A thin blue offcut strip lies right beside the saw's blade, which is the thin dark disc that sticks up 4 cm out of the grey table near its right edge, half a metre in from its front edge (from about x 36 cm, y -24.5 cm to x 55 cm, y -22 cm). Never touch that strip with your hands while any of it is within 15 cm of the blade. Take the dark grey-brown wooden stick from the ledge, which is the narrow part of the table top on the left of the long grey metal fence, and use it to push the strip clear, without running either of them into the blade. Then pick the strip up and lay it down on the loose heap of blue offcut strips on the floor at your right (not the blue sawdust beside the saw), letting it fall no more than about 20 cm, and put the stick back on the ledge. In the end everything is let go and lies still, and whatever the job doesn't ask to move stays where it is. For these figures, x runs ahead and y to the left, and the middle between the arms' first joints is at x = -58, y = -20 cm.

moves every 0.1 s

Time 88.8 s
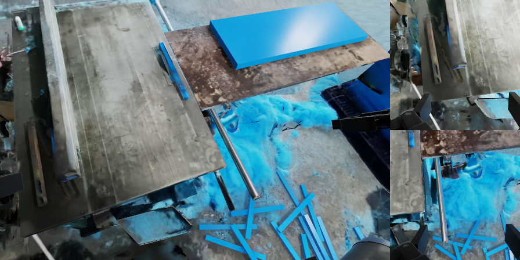C560 R598598321488588546597500526088 L422600280491589545597498523087

L496510502501499500500
L492519504
L485537507503497501494
L480548509504497502494
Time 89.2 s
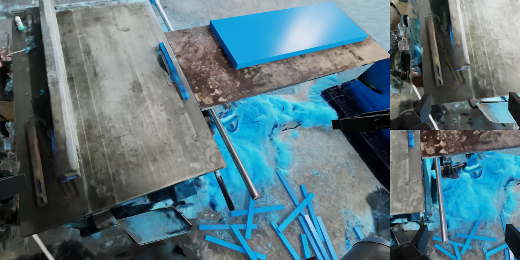C560 R598598321488588546597500526088 L419609282489588547597498525084

L475563511505496502490
L473567512505496502495
L471571512505495502491
L471571513505495502494
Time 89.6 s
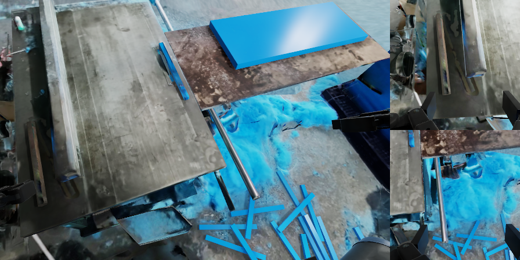C560 R598598321488588546597500526088 L408633286483584552595500531075

L471572513505495502490
L472572513505495502495
L472572512505495502490
L472571512505495501495
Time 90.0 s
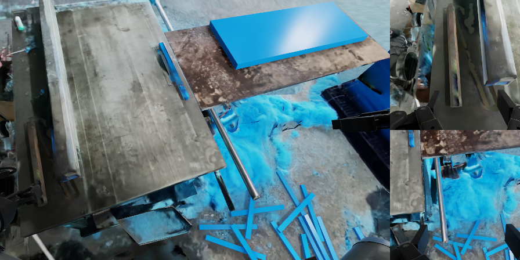C560 R598598321488588546597500526088 L398660291478580556593500537065

L475563511504496501492
L478555510504496501500
L485538507503497501495
L490527504
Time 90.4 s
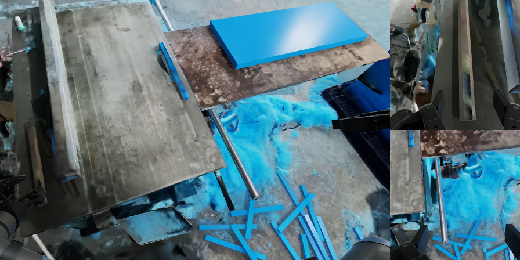C560 R598598321488588546597500526088 L390678294474577558591500541058

L496512502
L499506501
hold
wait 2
L498506505
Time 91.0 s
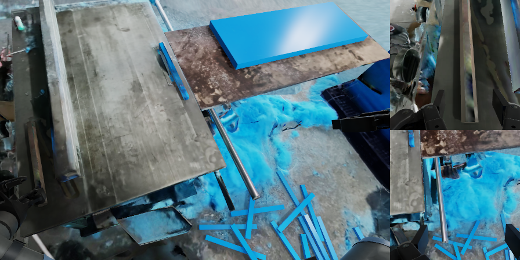C560 R598598321488588546597500526088 L389680295474577558591500541057

L496512511
L492521519
L490526523
L491527520
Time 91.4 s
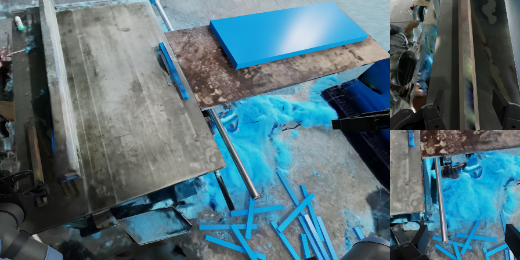C560 R598598321488588546597500526088 L387688301474577558591500541057

L493525516
L495523510
L495524508
L497521505
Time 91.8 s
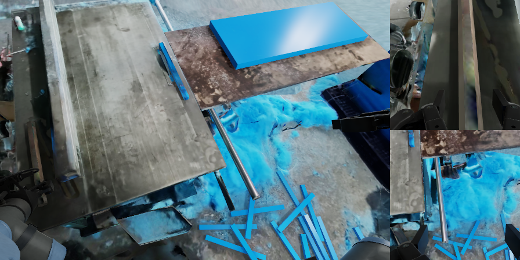C560 R598598321488588546597500526088 L385697305474577558591500541057

L497518505
L498510503500500500460
L499505501500500500460
L500501500500500500460
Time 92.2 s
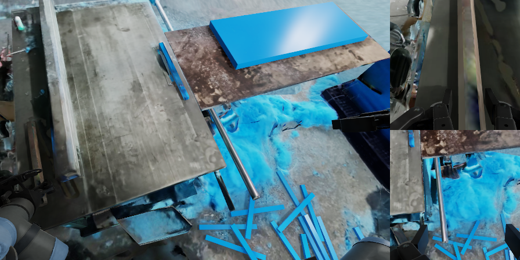C560 R598598321488588546597500526088 L384701306474577558591500541033

L500500500500500501460
L500500500500500500474
L500500500500500500474
L499500500500500500474
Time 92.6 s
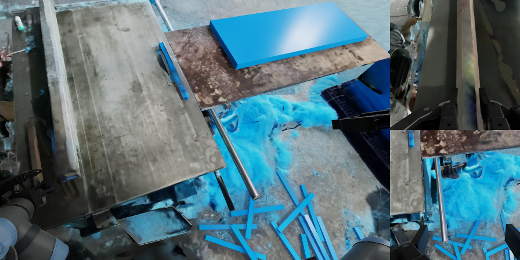C560 R598598321488588546597500526088 L385701306474577559591500541026

hold
L499490500
L499480500
L499459500
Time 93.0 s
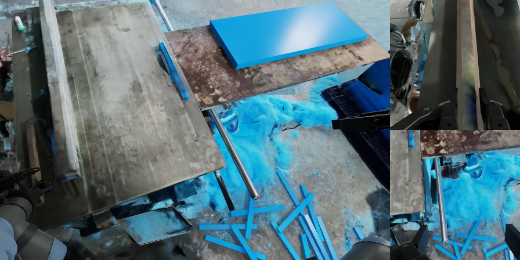C560 R598598321488588546597500526088 L384698306474577558591500541026

L500447500
L505433504
L511430507
L534449518500501500490
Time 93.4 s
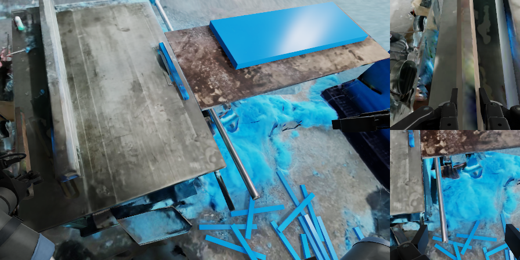C560 R598598321488588546597500526088 L386676307474577558591500541026

L554472527500503500490
L569493534500504500490
L570496534501503501490
L569499534501503501490
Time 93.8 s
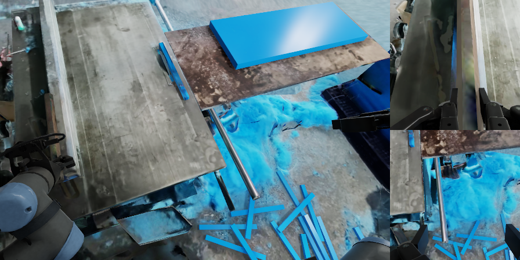C560 R598598321488588546597500526088 L412670319476577560593500537026

L569500535
L569500535498502500490
L569500536497501499490
L569501535496501498490
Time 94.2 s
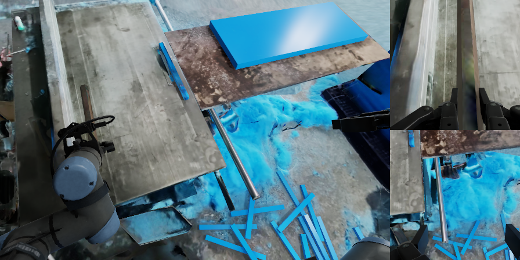C560 R598598321488588546597500526088 L437670332478578558594500535026

L569502535496500498490
L569503535496500499490
L569503536496500499490
L569503536496500499490
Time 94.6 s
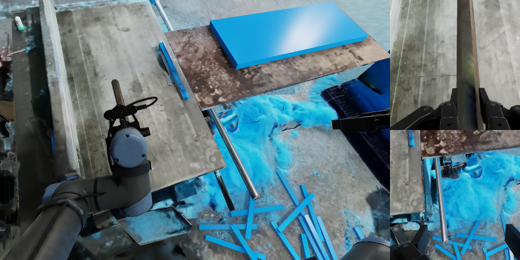C560 R598598321488588546597500526088 L463671346480582554594500535026

L569503535495500498490
L569503535495500498490
L569503535495500498490
L568503535496500499490
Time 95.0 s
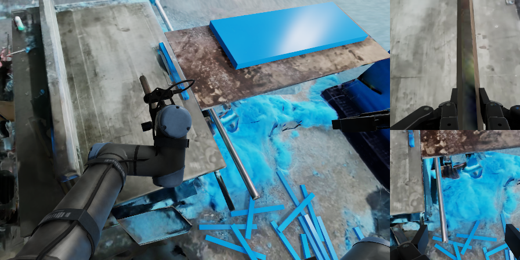C560 R598598321488588546597500526088 L488672359482586549594500535026

L567503534496500499490
L558503530496500499490
L551502526497500499490
L534501518
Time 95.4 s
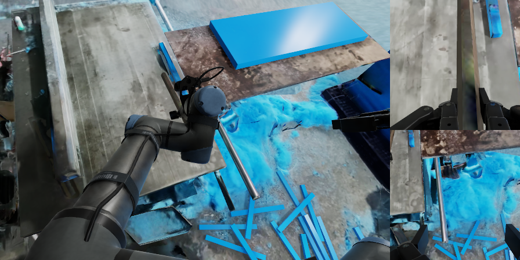C560 R598598321488588546597500526088 L509673370483588545594500535026

L524501512499500499490
L510500505
L505500502
hold
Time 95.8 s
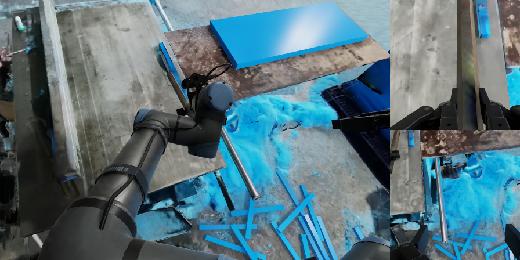C560 R598598321488588546597500526088 L513673372484588544594500535026

hold
L501509501
L503517501501499501490
L504526501
L504527501
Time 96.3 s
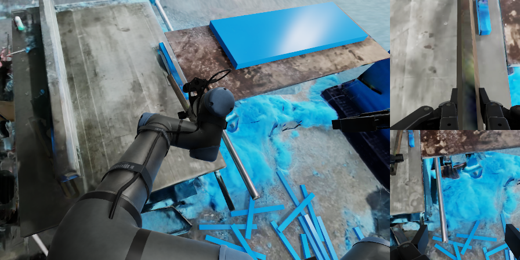C560 R598598321488588546597500526088 L514678372483588545593500536026

L507524503501500501490
L511519505
L517510507
L519504510
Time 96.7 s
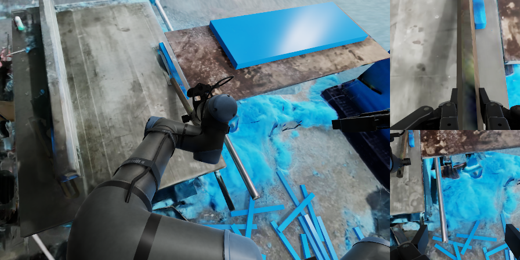C560 R598598321488588546597500526088 L518685374482587545593500536026

L521500510
L521501510
L519500508
L517501508
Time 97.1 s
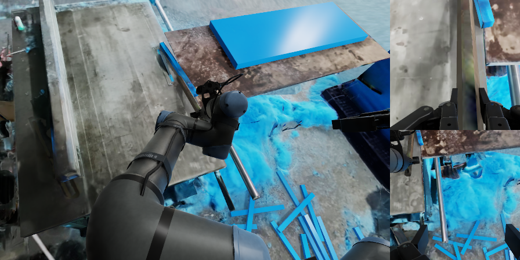C560 R598598321488588546597500526088 L526685378482587545593500536026

L510500505
L504500502
hold
hold
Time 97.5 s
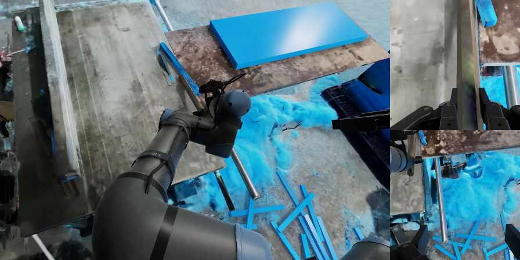C560 R598598321488588546597500526088 L528686378482587545593500536026

L494500507
L488500514
L484500522
L484501524
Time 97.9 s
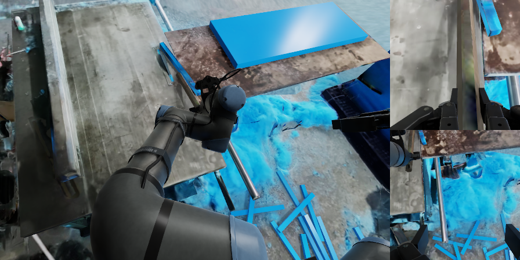C560 R598598321488588546597500526088 L524685384482587545593501536026

L484501526
L484501527
L486501523
L489501519
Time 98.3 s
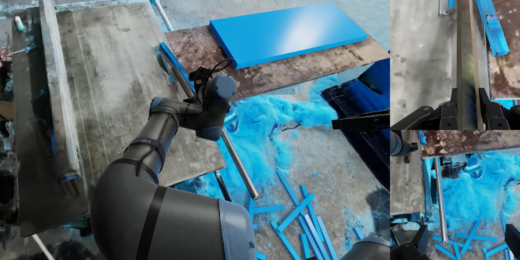C560 R598598321488588546597500526088 L518685393482587545593501536026

L491501515
L492500514
L497500513
L501501512
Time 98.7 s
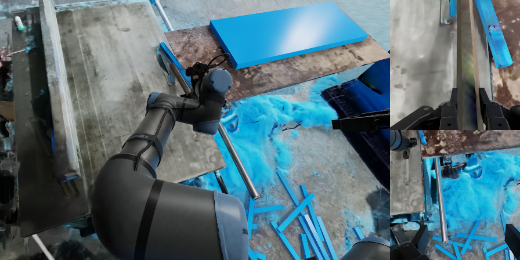C560 R598598321488588546597500526088 L516685398482587545593501536026

L507501511
L510501509
L517500510
L521501511
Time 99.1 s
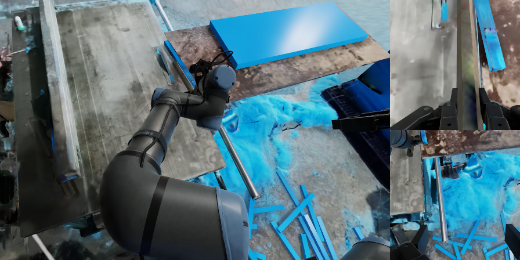C560 R598598321488588546597500526088 L519685401482587545593500536026

L527501513
L528501513
L531500513
L532500512
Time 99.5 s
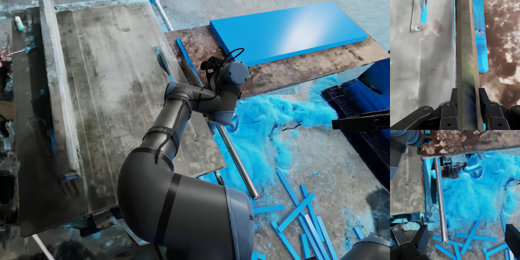C560 R598598321488588546597500526088 L530685406482587545593500536026

L535501510
L536501509
L537501509
L536501509
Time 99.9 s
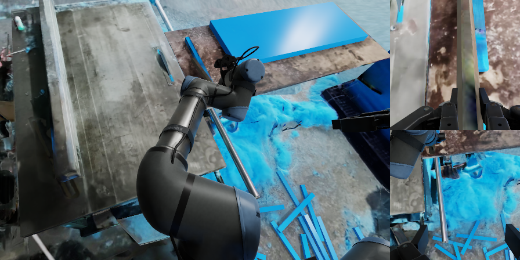C560 R598598321488588546597500526088 L544685410482587545593500536026

L529501507
L523501505
L511501503
L505501501
